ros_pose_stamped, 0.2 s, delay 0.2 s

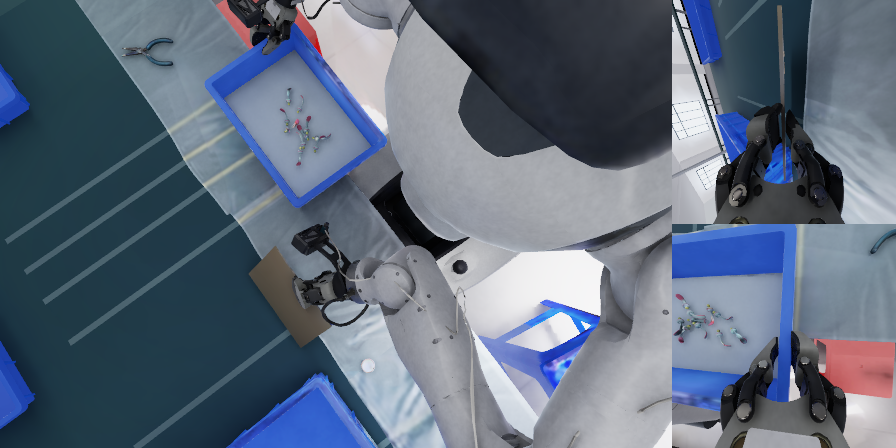R 100 -486 89, 68 12 -72, 5 -99 -12, 16. L 346 -5 100, 66 -37 -66, -71 1 -71, 3. Camera 283 31 915, -9 -12 -99, -80 60 0
right_pose: {position: {x: 0.0997, y: -0.4858, z: 0.0894}, orientation: {x: -0.928, y: 0.000, z: -0.367, w: 0.065}}
right_gripper: {position: 0.0158}
left_pose: {position: {x: 0.3455, y: -0.0050, z: 0.0995}, orientation: {x: -0.588, y: 0.695, z: -0.388, w: 0.143}}
left_gripper: {position: 0.0031}

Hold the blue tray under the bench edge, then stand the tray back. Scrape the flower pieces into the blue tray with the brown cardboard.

right_pose: {position: {x: 0.1691, y: -0.4848, z: 0.0899}, orientation: {x: -0.926, y: -0.005, z: -0.373, w: 0.064}}
right_gripper: {position: 0.0000}
left_pose: {position: {x: 0.3680, y: 0.0034, z: 0.0923}, orientation: {x: -0.571, y: 0.687, z: -0.416, w: 0.172}}
left_gripper: {position: 0.0000}
